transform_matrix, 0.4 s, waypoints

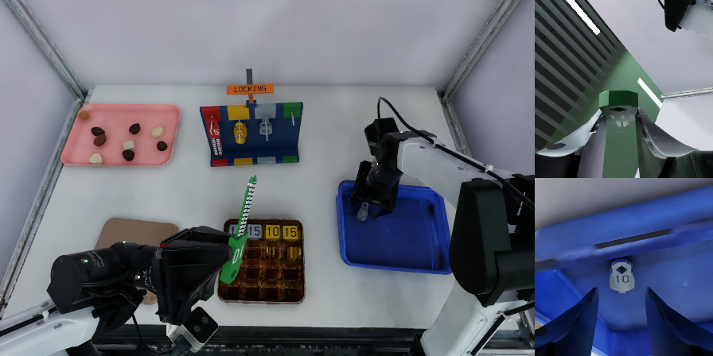R 340 -260 34, 8 -4 -100, -33 -94 1, 38. L 129 21 379, -21 -91 35, 61 -41 -68, 26. Camera 27 -23 737, 49 1 -87, 1 -100 0
right matrix: 0.940 -0.330 0.084 0.340 -0.328 -0.944 -0.040 -0.260 0.093 0.010 -0.996 0.034; gripper: 0.038
left matrix: -0.761 0.612 -0.214 0.129 -0.072 -0.407 -0.910 0.021 -0.645 -0.677 0.354 0.379; gripper: 0.026

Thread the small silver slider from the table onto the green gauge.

right matrix: 0.940 -0.330 0.087 0.338 -0.327 -0.944 -0.043 -0.260 0.096 0.012 -0.995 0.017
left matrix: -0.764 0.608 -0.218 0.129 -0.066 -0.409 -0.910 0.021 -0.642 -0.681 0.352 0.379; gripper: 0.000
